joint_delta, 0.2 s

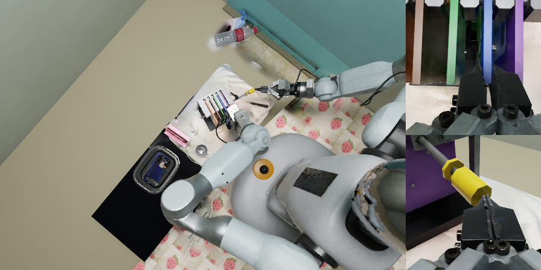R joints -74 15 -19 101 46 37 6, 366 -262 163, 80 52 -30, 54 -84 0, 0. L joints -15 -76 84 -108 -122 -3 -67, 393 -88 156, 46 -19 -87, -37 -93 0, 5. Camera 347 147 1286, 7 -8 -99, -78 -63 0

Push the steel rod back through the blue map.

R463507547510493485494500 L500500500500500500500495
